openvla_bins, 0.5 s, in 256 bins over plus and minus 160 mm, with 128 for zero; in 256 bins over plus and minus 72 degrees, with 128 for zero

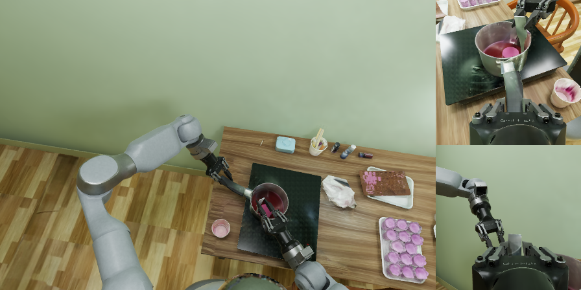R 156 203 1113, -49 -79 38, 86 -35 37, 26. L 45 149 1209, 53 68 51, -56 73 -39, 31. Camera 1288, 1 -47 -88

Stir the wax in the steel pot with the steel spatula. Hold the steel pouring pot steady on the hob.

178 125 131 131 135 124 39 128 128 128 128 128 128 60
